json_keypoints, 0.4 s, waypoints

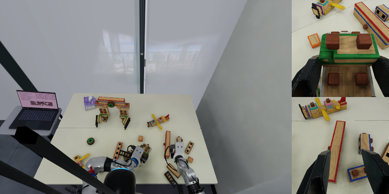R 300 -280 151, 86 0 -51, 0 -100 0, 40. L 283 -82 131, 72 -46 -51, -55 -83 -3, 63. Camera -62 -68 1000, 68 -4 -73, -3 -100 2
{"right": {"points": [196.9, -279.3, 211.7, 300.4, -249.5, 150.8, 300.1, -310.0, 150.7]}, "left": {"points": [196.6, -26.3, 192.4, 260.3, -116.5, 129.8, 306.4, -47.2, 132.2]}}

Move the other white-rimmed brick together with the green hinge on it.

{"right": {"points": [196.9, -280.1, 211.6, 300.7, -249.9, 151.3, 300.2, -310.8, 150.7]}, "left": {"points": [193.7, -51.2, 157.7, 269.8, -125.0, 97.6, 292.9, -89.9, 98.5]}}
